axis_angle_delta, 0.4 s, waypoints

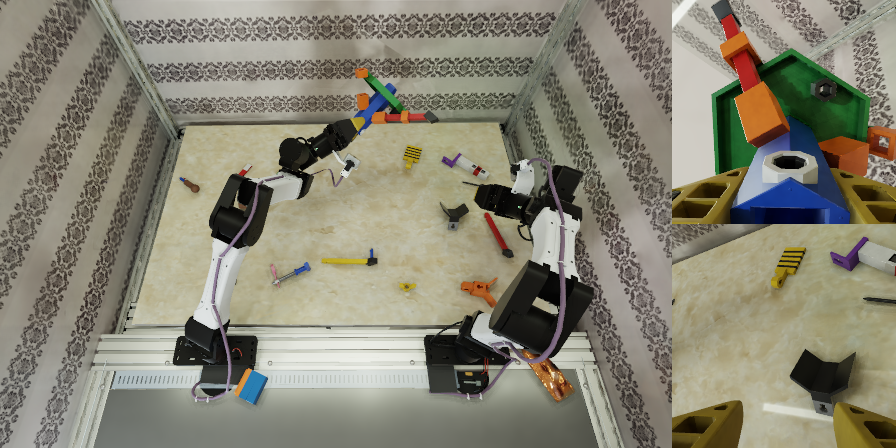R 334 -368 187, 69 39 -62, 8 -88 -47, 47. L 499 -52 283, 31 -86 41, 67 -10 -73, 38. Camera -173 -11 966, 49 2 -87, 0 -100 -2

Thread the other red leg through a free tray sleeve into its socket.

right position: -5.5 -7.7 -7.9; rotation: -0.75 0.58 0.31 34.1; gripper: 4.7
left position: 0.0 -0.2 -0.5; rotation: 0.36 0.69 -0.63 0.8; gripper: 0.0
